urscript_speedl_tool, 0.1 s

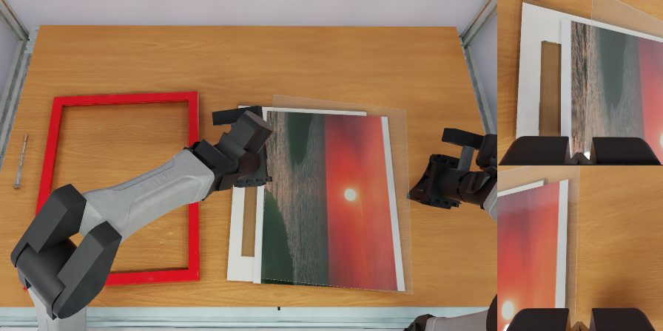R 359 813 286, -28 83 48, 94 34 -4, 0. L 43 796 317, 36 82 44, 92 -37 -7, 0. Camera 843, 1 92 40, 100 -2 0

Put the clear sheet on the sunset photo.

speedl(in_tool([-0.009, 0.003, 0.016, 0.02, -0.06, 0.04]), a=5) # right
rq_move(255) # right
speedl(in_tool([-0.031, -0.017, 0.022, 0.02, -0.16, -0.06]), a=5) # left
rq_move(255) # left
